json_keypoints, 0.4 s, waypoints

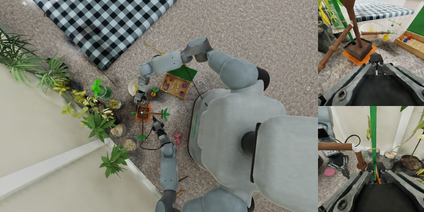R 448 -40 218, 10 94 -33, 99 -10 0, 9. L 340 -26 117, 49 -71 -50, -82 -57 0, 0. Camera 286 -44 1251, 2 -6 -100, -99 -15 -1
{"right": {"points": [436.4, -152.2, 257.8, 433.6, -38.0, 218.2, 462.8, -41.0, 218.2]}, "left": {"points": [281.3, 59.5, 177.2, 332.2, -31.4, 117.0, 348.6, -20.0, 116.9]}}

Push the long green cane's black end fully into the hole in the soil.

{"right": {"points": [453.2, -154.5, 248.6, 437.2, -42.4, 207.6, 457.2, -41.4, 207.5]}, "left": {"points": [281.3, 59.5, 177.3, 332.3, -31.5, 117.1, 348.7, -20.0, 117.0]}}
